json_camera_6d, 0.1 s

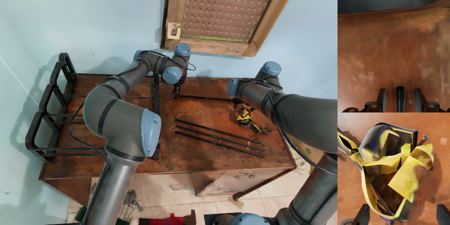R 409 -17 1058, -10 56 82, -97 -25 5, 87. L 37 -105 1096, -10 56 82, 2 -82 57, 40. Camera 856, 10 -56 -82
{"right": {"position": [0.409, -0.017, 1.058], "rotation": [-0.237, 0.786, -0.571, -0.966, -0.252, 0.053], "gripper": 0.087}, "left": {"position": [0.037, -0.105, 1.096], "rotation": [-0.994, -0.076, -0.073, 0.021, -0.824, 0.566], "gripper": 0.040}}

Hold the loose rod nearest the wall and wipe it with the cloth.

{"right": {"position": [0.409, -0.017, 1.058], "rotation": [-0.237, 0.785, -0.572, -0.966, -0.252, 0.053], "gripper": 0.088}, "left": {"position": [0.038, -0.109, 1.091], "rotation": [-0.994, -0.077, -0.073, 0.023, -0.824, 0.566], "gripper": 0.040}}
